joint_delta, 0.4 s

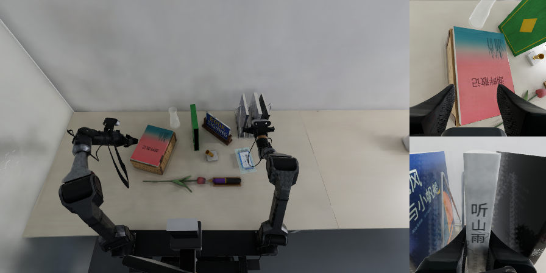R joints -4 127 -65 -9 -47 8, 574 -319 124, 98 3 -19, 3 -100 -2, 18. L joints 20 105 -78 -46 63 59, 416 303 187, 40 -52 -76, -40 -84 37, 55. Camera -100 -24 1043, 53 -2 -85, -2 -100 1

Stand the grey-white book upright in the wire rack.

R499501503494488495512 L500500500500500500501
